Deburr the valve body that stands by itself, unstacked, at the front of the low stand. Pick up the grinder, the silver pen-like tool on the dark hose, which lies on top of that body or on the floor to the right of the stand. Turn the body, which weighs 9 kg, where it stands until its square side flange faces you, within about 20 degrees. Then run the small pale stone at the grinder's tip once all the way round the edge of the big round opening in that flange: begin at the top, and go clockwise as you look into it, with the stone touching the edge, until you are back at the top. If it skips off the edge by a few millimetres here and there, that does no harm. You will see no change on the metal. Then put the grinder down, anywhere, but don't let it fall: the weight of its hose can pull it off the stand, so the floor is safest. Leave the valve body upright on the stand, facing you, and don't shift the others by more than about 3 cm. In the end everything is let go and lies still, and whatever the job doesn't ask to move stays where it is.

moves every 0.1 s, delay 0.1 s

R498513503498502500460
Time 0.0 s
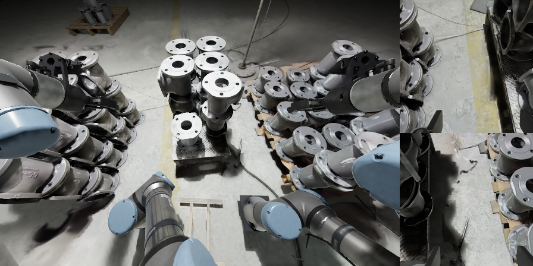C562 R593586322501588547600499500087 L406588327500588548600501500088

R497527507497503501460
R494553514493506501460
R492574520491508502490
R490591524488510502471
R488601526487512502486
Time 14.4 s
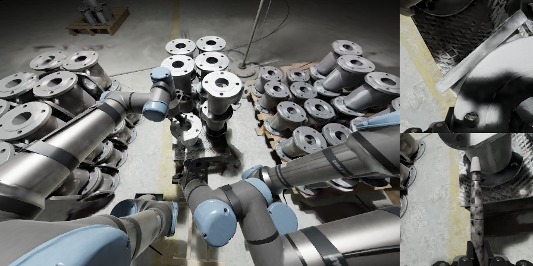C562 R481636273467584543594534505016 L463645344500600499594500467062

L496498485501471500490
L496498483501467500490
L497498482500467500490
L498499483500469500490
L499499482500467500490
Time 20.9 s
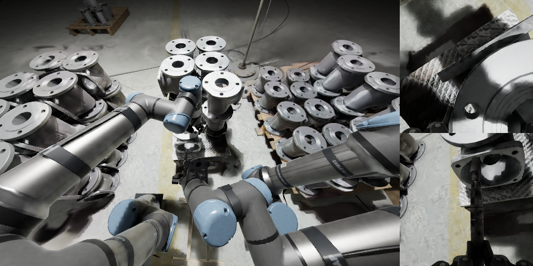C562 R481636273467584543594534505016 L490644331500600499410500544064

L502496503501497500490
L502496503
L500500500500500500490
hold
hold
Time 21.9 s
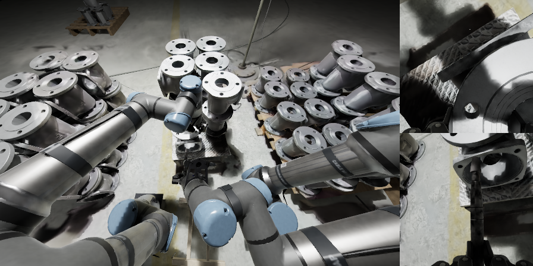C562 R481636273467584543594534505016 L491644332500600499409500542064

L500500500500499500516
L500500500500499500516
L500500500500499500516
L500500500500499500516
L500500500500499500516
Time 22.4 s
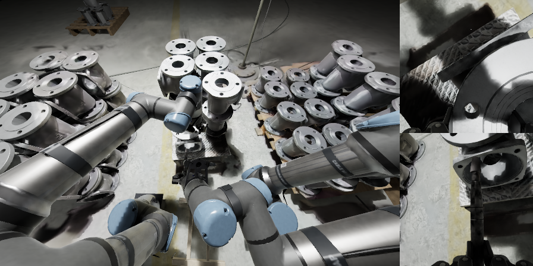C562 R481636273467584543594534505016 L491644332500600499409500542070

hold
hold
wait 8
L500487500
L500474500
L492452502
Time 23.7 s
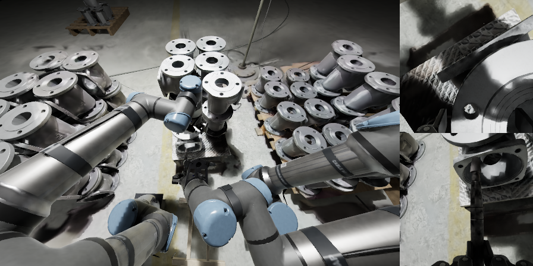C562 R481636273467584543594534505016 L491644331500600499409500541079

L485433503
L461437508
L440446512
R501507503497499502490 L422460516
R501514505495497503490 L410472518
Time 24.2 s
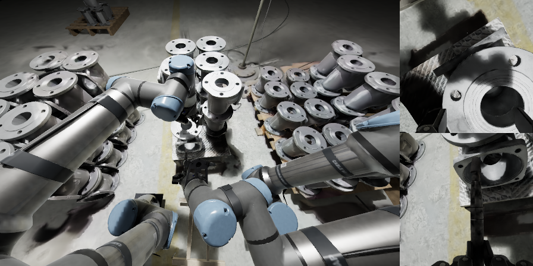C562 R481636273467584543594534505016 L483628333500600499409500541079

R502528510490494506490 L403479520
R503539515485491508490 L400483520
R503547522483489510490 L398485520
R503550528481488511490 L398486520
R502541534485490510490 L407487518
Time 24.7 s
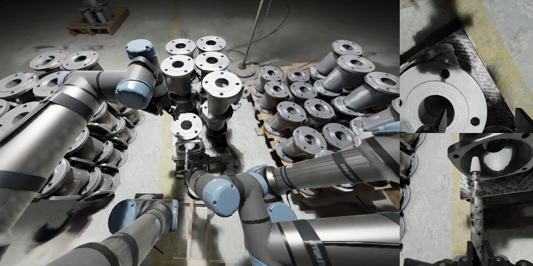C562 R481645276460586530591540506016 L454621339500600499409500541079

R502531538488492508490 L417489516
R501520534493495506490 L434491512
R500512530496497503490 L449493509
R500507520 L467496506
R500503513 L480498504
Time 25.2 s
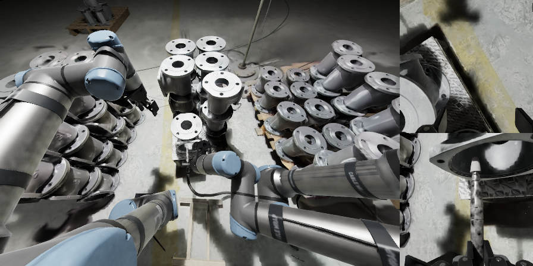C562 R482654286451586517587548508016 L431618344500600499409500541079

R500501507 L489499502
R500500504 L495500501
L497500501
hold
hold
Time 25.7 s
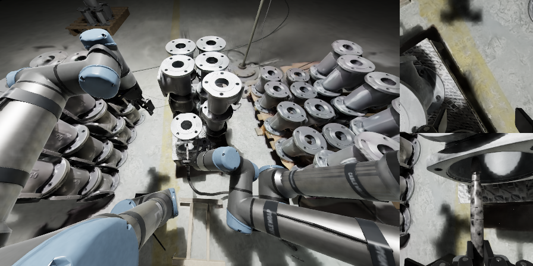C562 R482654289451586516587548508016 L427618344500600499409500541079

hold
hold
hold
hold
hold
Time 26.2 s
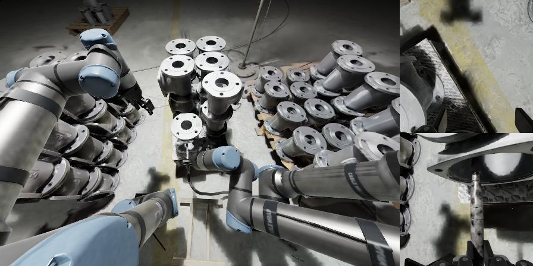C562 R482654289451586516587548508016 L427618344500600499409500541079

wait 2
R500492499
R499483499
R501485499
R503490500
R509495501
R514498502
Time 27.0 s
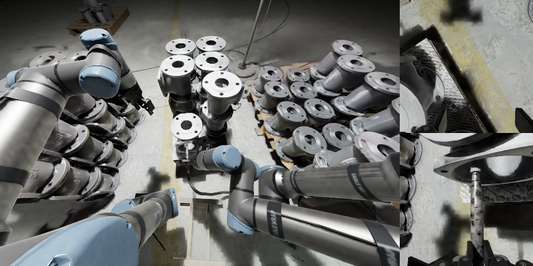C562 R482651288451586516587548508016 L427618344500600499409500541079

R519499502
R523500502
R526501502
R527501502
R525508502
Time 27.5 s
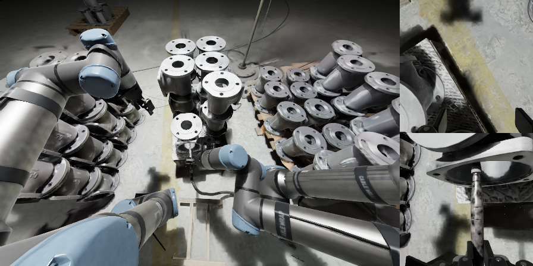C562 R487650289451586516587549508016 L427618344500600499409500541079

R523514502
R521518502
R519518502
R519518501
R519518501
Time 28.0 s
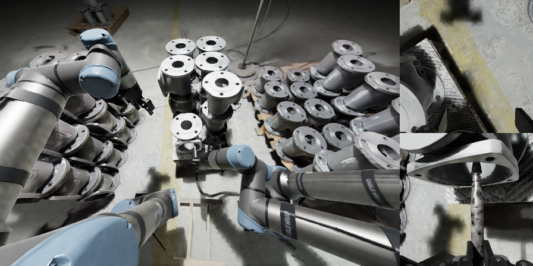C562 R493654290451586516587548508016 L427618344500600499409500541079

R519518501
R520519502
R513522501
R507526500
R503527500
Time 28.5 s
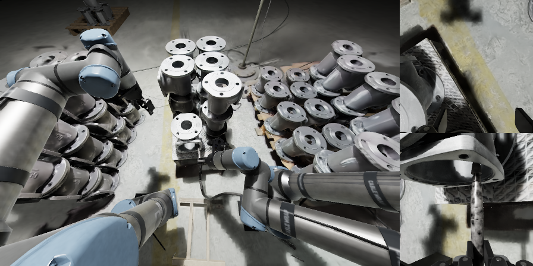C562 R498659290451586516587549508016 L427618344500600499409500541079

R501527500
R501526500
R501526500
R501526500
R501527500
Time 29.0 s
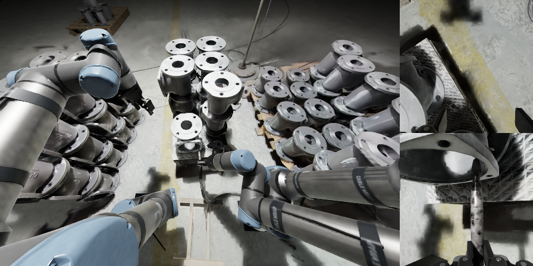C562 R498667290451586516587549508016 L427618344500600499409500541079

R494526499
R487524498
R483523498
R482521498
R482521498
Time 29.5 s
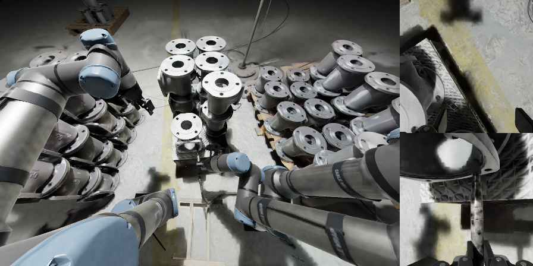C562 R496674290451586516587549508016 L427618344500600499409500541079

R482520499
R482521499
R481521499
R478515498
R474509498
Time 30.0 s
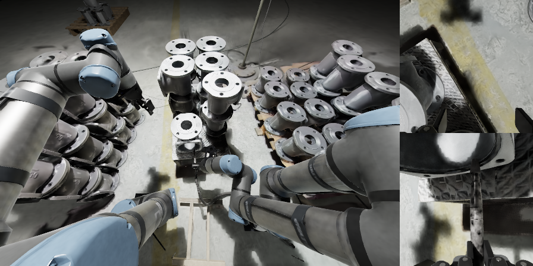C562 R490680289451586516587549508016 L427618344500600499409500541079

R473506498
R473504498
R474502498
R475502498
R475502498
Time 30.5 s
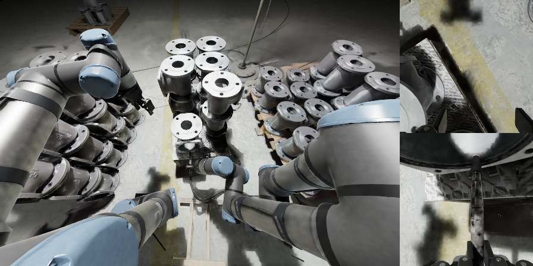C562 R482682288451586516587549508016 L427618344500600499409500541079

R474502498
R477495498
R479488499
R481485499
R482482499
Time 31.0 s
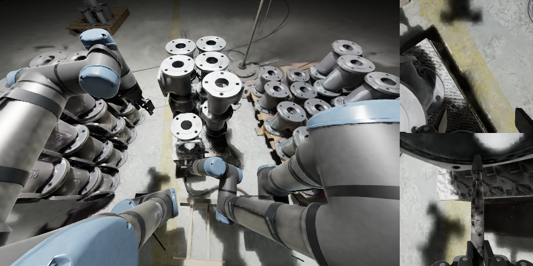C562 R475681288451586516587548508016 L427618344500600499409500541079

R482483499
R483483499
R482483499
R481482499
R488479499
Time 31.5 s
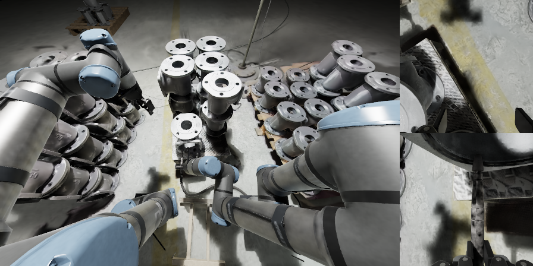C562 R469676287451586516587548508016 L427618344500600499409500541079

R495475500
R499474500
R501474501
R501474501
R501475501
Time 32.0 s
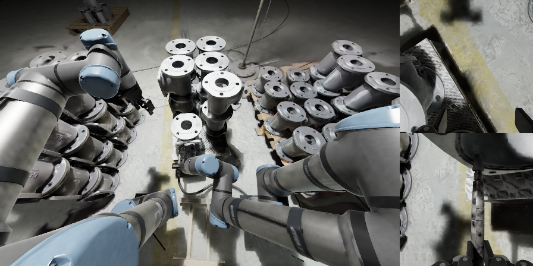C562 R467669287451586516587548508016 L427618344500600499409500541079

R501474501
R500474501
R508475502
R515477502
R519479503
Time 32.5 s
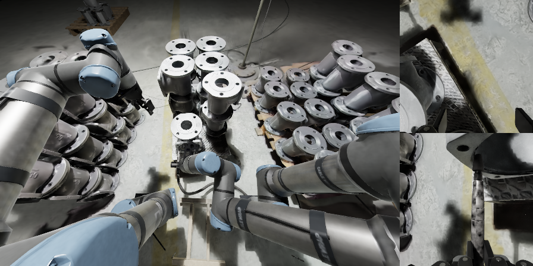C562 R468661287451586516587548508016 L427618344500600499409500541079

R520480502
R521481502
R520481502
R521481502
R521480502
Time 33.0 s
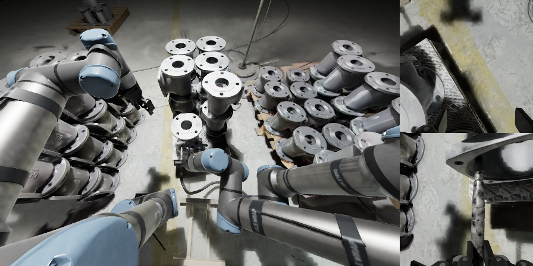C562 R473655288451586516587548508016 L427618344500600499409500541079

R525486502
R528491502
R530495503
R530496503
R525497502
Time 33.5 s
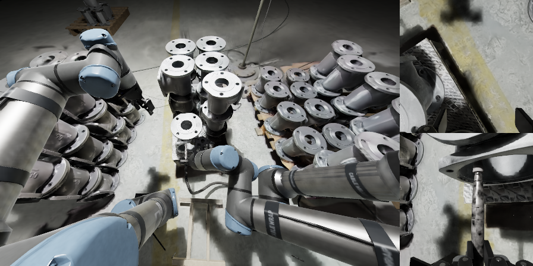C562 R480651288451586516587548508016 L427618344500600499409500541079

R520498502
R513499501
R509500501
R505500500
R503500500
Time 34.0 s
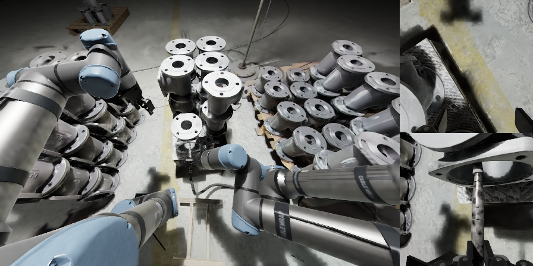C562 R485650289451586516587548508016 L427618344500600499409500541079

R502501500
hold
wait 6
R500501496
R501501492
R502504484
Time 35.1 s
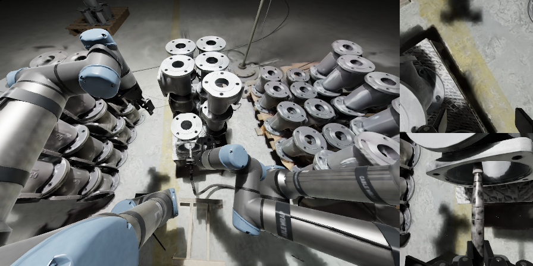C562 R486650289451586516587548508016 L427618344500600499409500541079

R502505477
R512510470500501498490
R521515465500502496490
R545521473498505489490
R567526482497508483490
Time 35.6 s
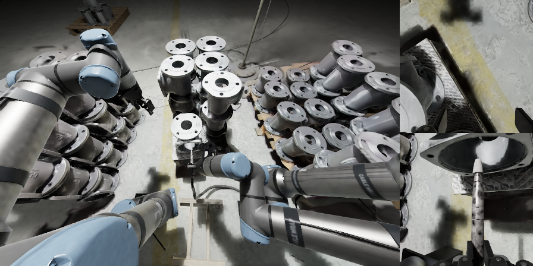C562 R489652281453587516588547507016 L427618344500600499409500541079

R584531497496510478490
R594534509496511476490
R596536524496511476490
R595537535497510477490
R592538543496510479490
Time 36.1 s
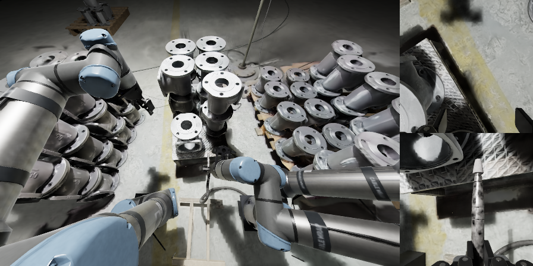C562 R513662281474595517596527497016 L427618344500600499409500541079

R590538549496509480490
R588538554497509482490
R587538557497508485490
R585537560498508488490
R584536562499508491490
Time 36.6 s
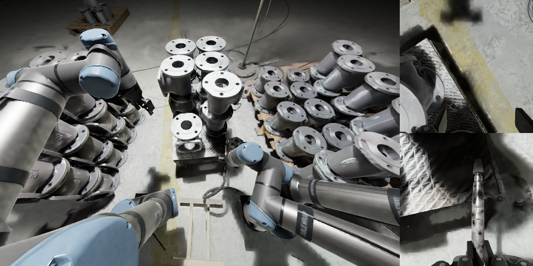C562 R539673297495599515599507487016 L427618344500600499409500541079

R582535564500508493490
R582534566501508495490
R580537567502508497490
R579541567502507498490
R571554562502506499490
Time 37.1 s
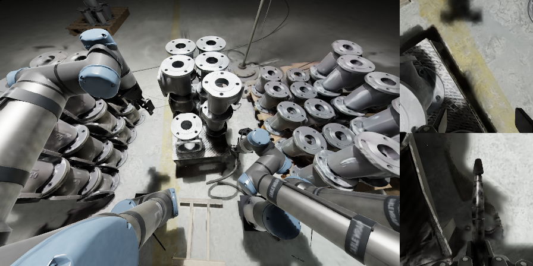C562 R563684316503599515598500479016 L427618344500600499409500541079

R564565557502506500490
R550580545502504500490
R538591536501503500490
R524593525
R514592516
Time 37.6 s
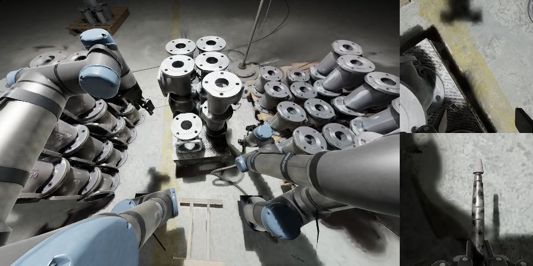C562 R580704332504599516596500474016 L427618344500600499409500541079

R508582510
R504573506
R502560504
R501549502
R500537502
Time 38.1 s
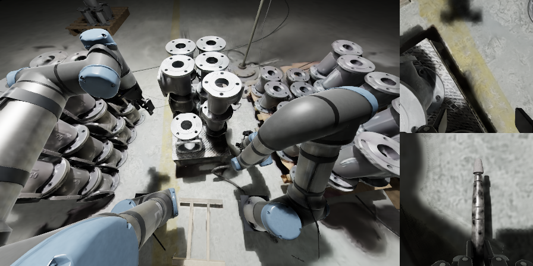C562 R583728335505599516596500473016 L427618344500600499409500541079

R500528501
R500520501
R500514501
R500508501
R500505501
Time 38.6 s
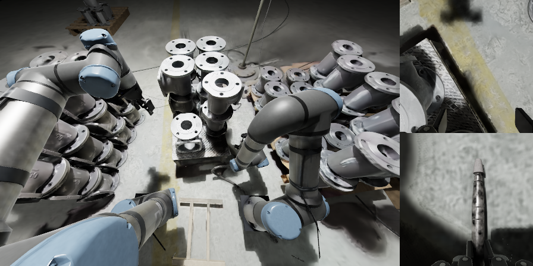C562 R583736335505599516596500473016 L427618344500600499409500541079

R500502501
hold
hold
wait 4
R500500500500500500540
R500500500500500500540
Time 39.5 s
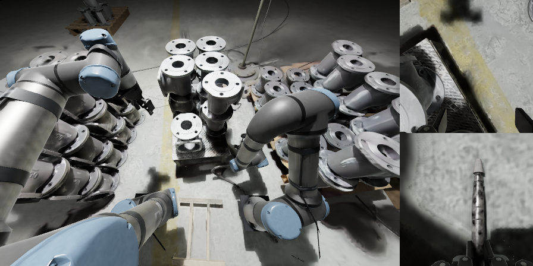C562 R583737336505599516596500473016 L427618344500600499409500541079

R500500500500500500540
R500500500500500500540
R500500500500500500529
R500500500500500500514
hold
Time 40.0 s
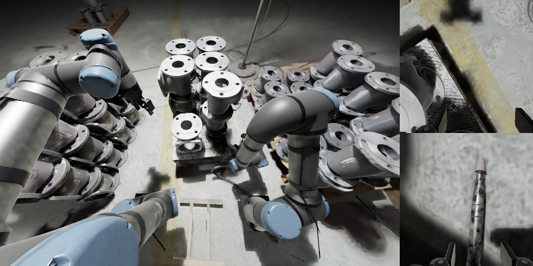C562 R583737336505599516596500473056 L427618344500600499409500541079

hold
hold
hold
hold
hold
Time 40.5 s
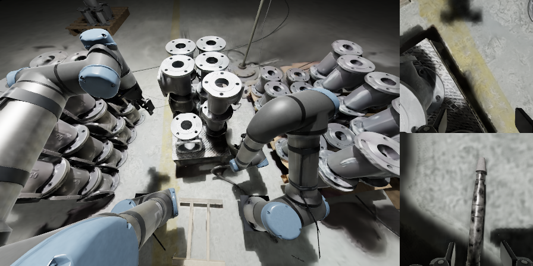C562 R583737336505599516596500473056 L427618344500600499409500541079

hold
R500493500
R500487500
R500471500
R500457500
R500439499
R500425499
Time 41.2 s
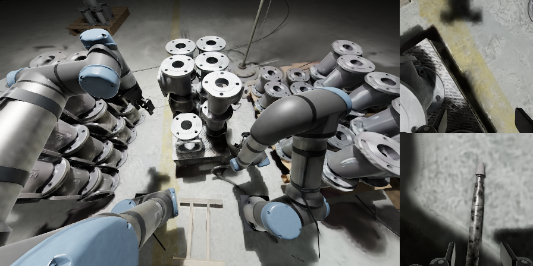C562 R583731336505599516596500473056 L427618344500600499409500541079

R500425499
R500428499
R500442498
R500454498
R500470498
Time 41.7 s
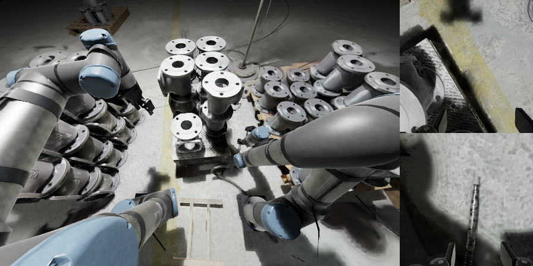C562 R583711336505599516596500473056 L427618344500600499409500541079

R500482499
R500490499
R500495500
R500497500
hold
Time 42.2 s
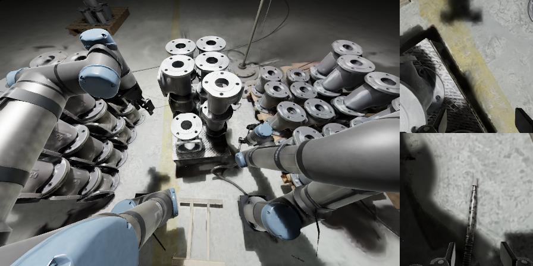C562 R583705336505599516596500473056 L427618344500600499409500541079

hold
hold
hold
hold
hold
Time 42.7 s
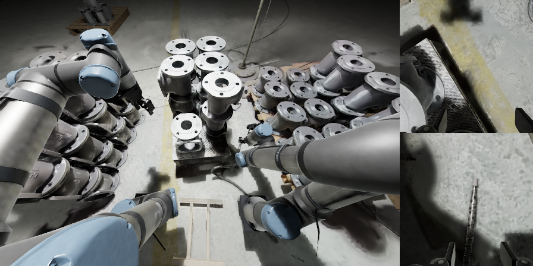C562 R583704336505599516596500473056 L427618344500600499409500541079

hold
hold
hold
hold
hold
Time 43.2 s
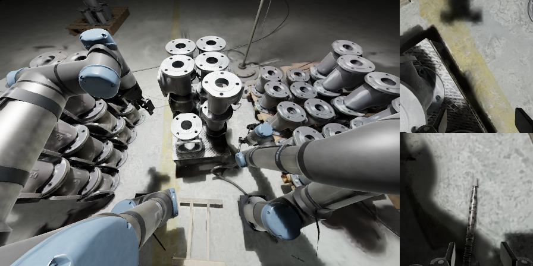C562 R583704336505599516596500473056 L427618344500600499409500541079

hold
hold
hold
hold
hold
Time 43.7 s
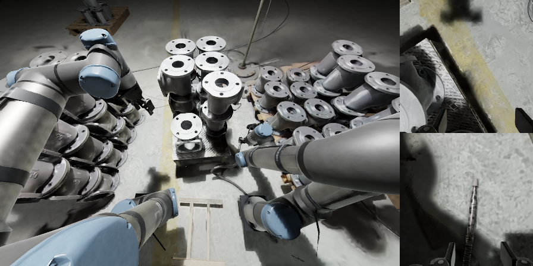C562 R583704336505599516596500473056 L427618344500600499409500541079

done
